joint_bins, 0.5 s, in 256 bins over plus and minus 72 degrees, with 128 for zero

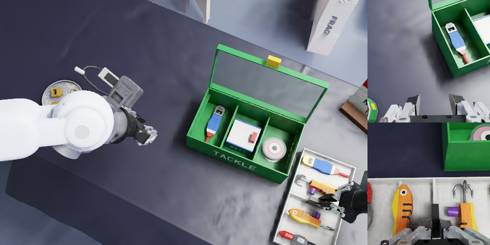R joints 44 38 -108 83 50 -2 -53, 476 -250 43, 0 45 -89, 100 -1 0, 10. L joints -45 -24 80 -124 -138 42 -53, 452 189 181, 40 -14 -90, -35 -94 -1, 41. Camera 170 -13 1026, 35 15 -92, 38 -92 0

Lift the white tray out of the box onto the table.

126 129 128 127 128 129 129 0 128 128 128 128 128 128 128 115
